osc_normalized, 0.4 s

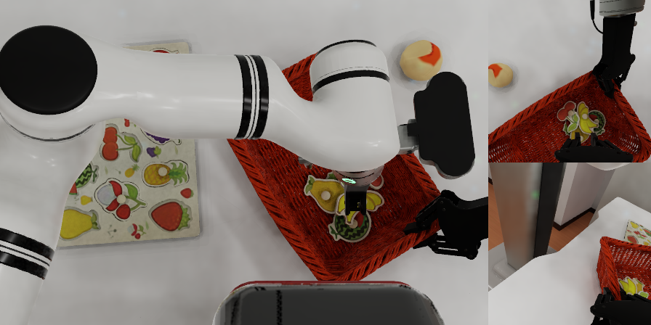R 174 -174 80, -20 72 -67, 81 51 31, 14. L 235 -85 110, -5 -11 -99, -100 1 4, 21. Camera 139 39 851, 17 2 -99, 1 -100 -2

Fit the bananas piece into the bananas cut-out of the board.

[0.000, 0.000, 0.000, 0.000, 0.000, 0.000, 0.67, -0.024, -0.086, -0.086, -0.015, 0.008, -0.074, 0.36]
